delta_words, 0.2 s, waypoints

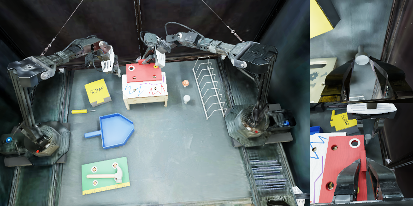R -66 820 603, -79 61 -6, -8 0 100, 10. L -212 923 623, 17 98 2, -9 0 100, 31. Camera 983, -1 91 42, 100 2 0

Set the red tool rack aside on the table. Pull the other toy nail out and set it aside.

R right 0 tipaway 0 close 10 L left 1 near 3 tipaway 0 close 31
